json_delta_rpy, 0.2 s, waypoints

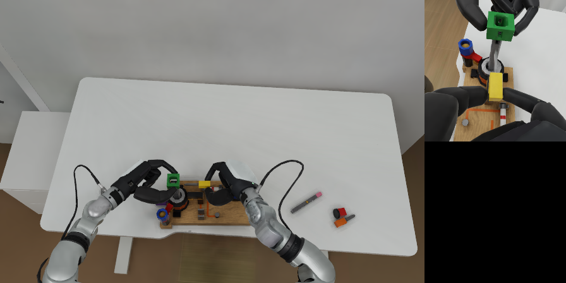R 372 -19 190, 7 72 -69, 99 2 13, 16, tips -11 97 188, -10 127 191, -17 98 120, -37 101 116, -58 103 121. L 374 78 213, 0 -96 -27, 100 1 -4, 37, tips -6 77 200, -5 130 204, 5 92 124, 26 97 121, 46 101 126. Camera -3 -30 1193, 45 0 -89, 0 -100 0

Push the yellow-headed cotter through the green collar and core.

{"right": {"position": {"x": 0.0, "y": 6.0, "z": 0.0}, "rotation": {"roll": -0.2, "pitch": 0.1, "yaw": 0.1}, "grip": 0.00, "thumb": {"thumb_x": 0.1, "thumb_y": -0.4, "thumb_z": 0.2}, "index": {"index_x": 0.0, "index_y": 0.2, "index_z": 0.1}}, "left": {"position": {"x": -2.0, "y": 2.0, "z": -14.0}, "rotation": {"roll": -0.1, "pitch": -0.2, "yaw": -0.2}, "grip": 0.00, "thumb": {"thumb_x": 0.0, "thumb_y": -0.3, "thumb_z": 0.1}, "index": {"index_x": 0.0, "index_y": -0.3, "index_z": -0.1}}}
